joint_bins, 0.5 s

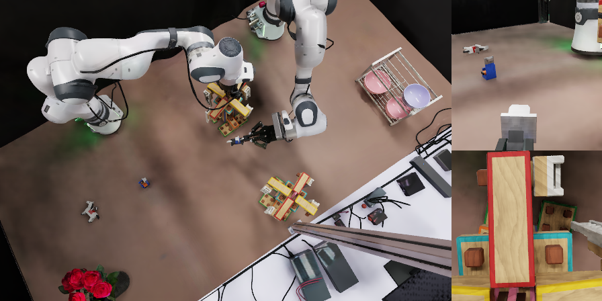R joints 29 21 36 -97 -12 113 -39, 315 33 286, -1 1 -100, 96 30 -1, 6. L joints -28 45 2 -92 -82 100 139, 498 17 171, -41 -88 -26, -90 43 -5, 13. Camera 724 -233 1329, -19 12 -97, 53 85 0

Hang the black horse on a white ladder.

123 129 135 128 124 126 67 0 128 128 128 128 128 128 128 0
